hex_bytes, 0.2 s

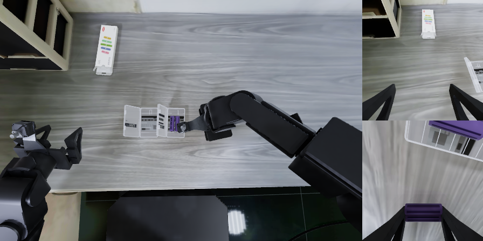R 109 614 91, 1 100 -1, -22 1 98, 48. L -281 508 60, 7 63 77, 100 -2 -8, 78. Base. Camera 636, 3 98 17, 100 -3 0

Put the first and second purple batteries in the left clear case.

86C8626A97FA7F882F97D800800800800800800371800800800
